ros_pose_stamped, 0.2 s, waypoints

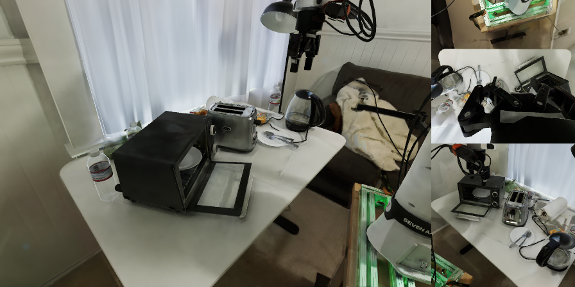R 365 -186 410, -5 7 -100, 25 97 6, 88. Camera 230 553 563, 44 -73 -52, -85 -52 2
pose: {position: {x: 0.3650, y: -0.1864, z: 0.4105}, orientation: {x: -0.125, y: -0.991, z: -0.033, w: 0.029}}
gripper: {position: 0.0876}

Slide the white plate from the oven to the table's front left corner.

pose: {position: {x: 0.3723, y: -0.1678, z: 0.3997}, orientation: {x: -0.110, y: -0.994, z: -0.008, w: 0.022}}
gripper: {position: 0.0862}
